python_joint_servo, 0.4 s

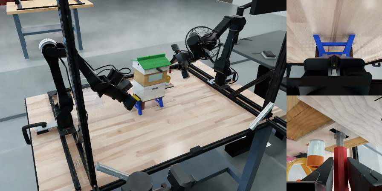R joints 12 76 44 -7 38 -30, 31 -98 203, 47 74 -47, 69 2 72, 12. L joints 0 86 23 24 -5 -4, 12 116 64, 8 -77 -64, 99 10 0, 0. Camera -937 524 731, 76 -38 -52, -44 -90 0
right.servo_j([0.210, 1.324, 0.772, -0.114, 0.661, -0.516])
right.gripper.move(0.012)
left.servo_j([-0.005, 1.508, 0.396, 0.417, -0.084, -0.074])
left.gripper.move(0.000)

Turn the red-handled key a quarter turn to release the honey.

right.servo_j([0.210, 1.325, 0.774, -0.115, 0.661, -0.516])
right.gripper.move(0.000)
